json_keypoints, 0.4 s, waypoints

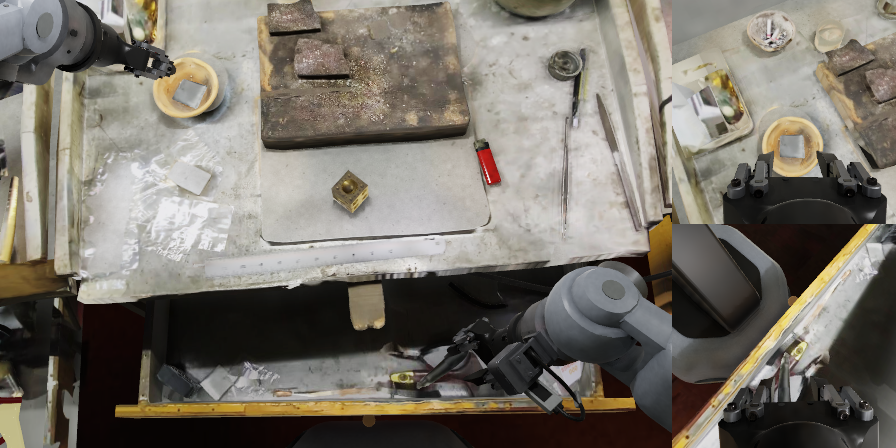R 242 -119 -92, -6 38 -92, 76 62 21, 41. L 611 271 135, 38 -16 -91, -38 -93 0, 49. Camera 142 -3 851, 32 5 -95, -2 -100 -6
{"right": {"points": [248.8, -165.5, 18.8, 218.7, -138.2, -98.1, 264.7, -100.8, -85.5]}, "left": {"points": [565.8, 289.3, 244.8, 598.1, 238.9, 135.3, 624.1, 302.4, 135.2]}}

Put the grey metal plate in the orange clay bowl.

{"right": {"points": [248.9, -165.3, 18.9, 218.3, -138.5, -98.1, 265.2, -100.3, -85.2]}, "left": {"points": [564.0, 290.2, 247.7, 596.2, 239.7, 138.1, 622.4, 303.6, 138.1]}}
